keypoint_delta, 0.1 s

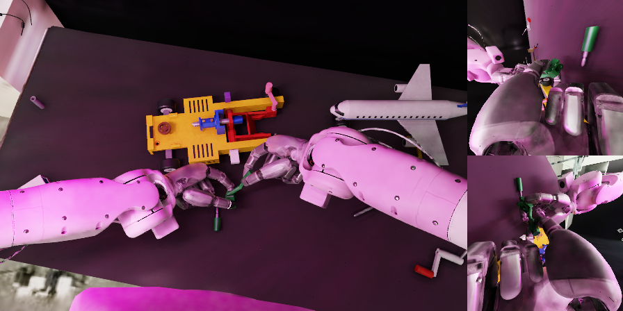R 25 708 175, -71 56 -44, -15 -72 -68, 13, tips -43 -86 195, -42 -105 195, -26 -78 97, -6 -81 91, 13 -87 80. L -2 752 138, 81 45 -38, -6 71 71, 17, tips -47 85 190, -48 112 192, -28 80 95, -8 83 91, 11 89 80. Camera 802, 0 95 30, 100 0 0

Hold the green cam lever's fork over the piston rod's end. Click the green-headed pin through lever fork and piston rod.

R500500500498491492501509509t500501500i500499500 L500500500501488488499512512t500499500i500500500m500500500r500500500
